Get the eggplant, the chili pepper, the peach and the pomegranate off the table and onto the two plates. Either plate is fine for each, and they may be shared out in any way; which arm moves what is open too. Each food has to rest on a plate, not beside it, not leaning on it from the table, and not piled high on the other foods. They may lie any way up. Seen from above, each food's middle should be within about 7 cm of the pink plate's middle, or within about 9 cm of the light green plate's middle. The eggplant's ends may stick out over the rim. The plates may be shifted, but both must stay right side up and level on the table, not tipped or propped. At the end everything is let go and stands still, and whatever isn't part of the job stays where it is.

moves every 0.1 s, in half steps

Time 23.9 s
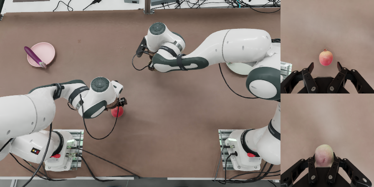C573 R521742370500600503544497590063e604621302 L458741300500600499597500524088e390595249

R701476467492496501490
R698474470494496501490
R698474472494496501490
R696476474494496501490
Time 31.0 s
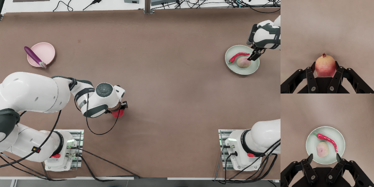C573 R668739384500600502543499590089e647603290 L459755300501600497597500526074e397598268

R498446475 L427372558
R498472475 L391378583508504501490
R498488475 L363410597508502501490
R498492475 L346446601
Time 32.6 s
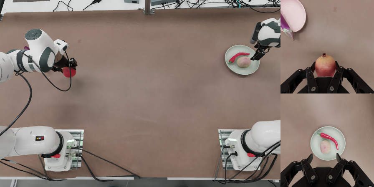C573 R668734381499600500543500590089e646600284 L383736361499600503596500526074e380595268

R499504504 L368516612492506499490
R499504504 L368516612492506499490
R499504504 L368516614492506499490
R499504504 L368516616492506497490
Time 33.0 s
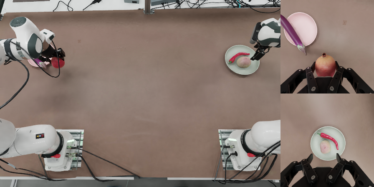C573 R667734381499600500543500590089e646600284 L365736375499600503597500526074e375599279

R499504504 L366516616492506497490
R501502504 L366518616494506497490
R501502504 L366520616494504497490
R503500505 L368524614494506497490
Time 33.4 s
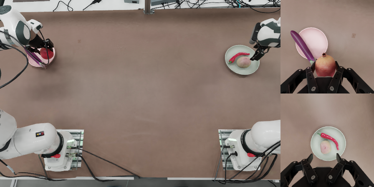C573 R667734381499600500543500590089e646600284 L345735392499600503596501526074e368605293

R503500505 L384532604494506497490
R503498505 L397540594494506497490
R501500504 L429546569495506495490
L455550546495506495490
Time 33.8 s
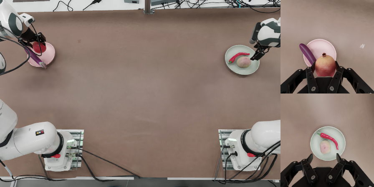C573 R667734381499600500543500590089e646600285 L328739405498600502596501526074e361615304

L478538525495506495490
L490524511495506495490
L497512504497506495490
L498504500497506495490
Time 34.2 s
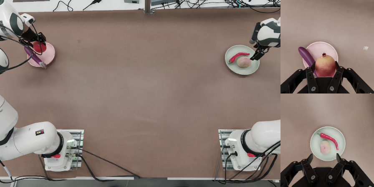C573 R667734381499600500543500590089e646600285 L326743409498600501596501526074e359619308

L498504498497506495490
L499506496497506495490
L498506498497504495490
L500506500
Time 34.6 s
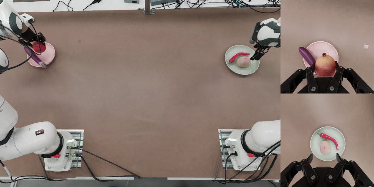C573 R667734381499600500543500590089e646600285 L325743408499600500597501524074e359620309

L504506503
L505504505
L508502503
L506500503
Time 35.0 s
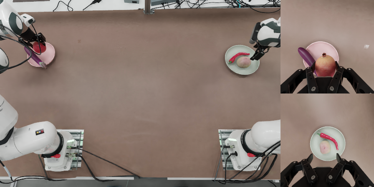C573 R667734381499600500543500590089e646600285 L325744408500600499597500524074e358620309

L504498501
hold
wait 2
L504518501
L506536503
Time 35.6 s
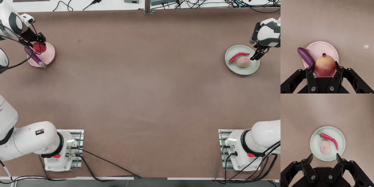C573 R667734381499600500543500590089e646600285 L325744408500600499597500524074e358621310

L505560505
L503576507
L501576510
L498568512
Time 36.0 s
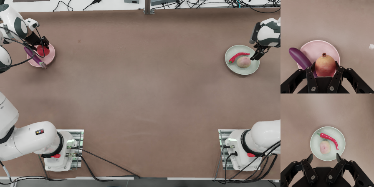C573 R667734381499600500543500590089e646600285 L326754408501600498597499524074e357624312

L498548512
L496530514
L496514512
L496512512
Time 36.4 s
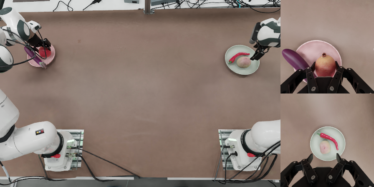C573 R667734381499600500543500590089e646600285 L326757408501600498597499524074e356627314

L496512512
L496510512
L496510512506500503515
L496508512506500503515
L497490510504500503515
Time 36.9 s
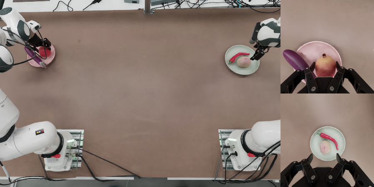C573 R667734381500600500543500590089e646600285 L326758409501600499597499524084e356627314

L499470504502500502509
L500430500
L501394496
L504374488
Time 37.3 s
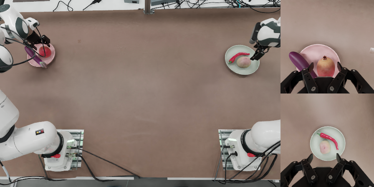C573 R667734381500600500543500590089e646600285 L325752412500600501597499524089e357625313

L505366480
L505386477
L506412475
L506446475
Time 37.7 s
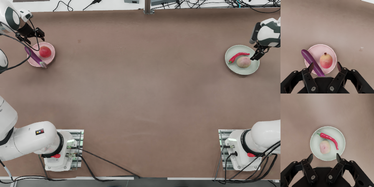C573 R667734381500600500543500590089e646600285 L325736412500600502597499524089e358620308

L506472475
L505486477
L505488477
L505488477
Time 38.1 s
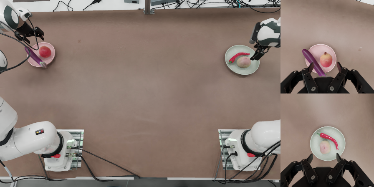C573 R667734381500600500543500590089e646600285 L325735412500600501597499524089e359619308

L505488477
L503488478
L503488482
L502490486
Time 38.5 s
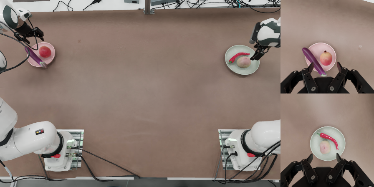C573 R667734381500600500543500590089e646600285 L326734410501600500597499524089e359618307

L501494490
L501498494
hold
L498504502
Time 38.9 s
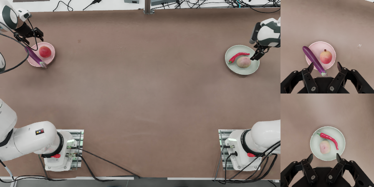C573 R667734381500600500543500590089e646600285 L326733409501600500597499524089e359617306

L495504503
L495502505
L495502505
L495502505
L495502505
L497502506
L497502506
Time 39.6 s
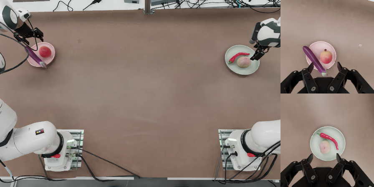C573 R667734381500600500543500590089e646600285 L326733408500600499597500524089e359617306

L499502506
L499502506
L499502506
L499502506
L499502504
L499502504
L499502504
L499502504
L497502504
L497502504
L498504502
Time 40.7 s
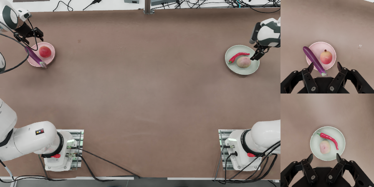C573 R667734381500600500543500590089e646600285 L326733409500600500597500524089e359617306

hold
hold
hold
hold
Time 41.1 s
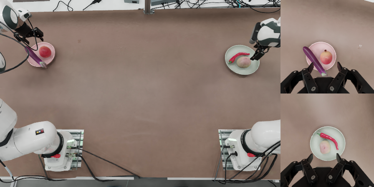C573 R667734381500600500543500590089e646600285 L326733409500600500597500524089e359617306

done
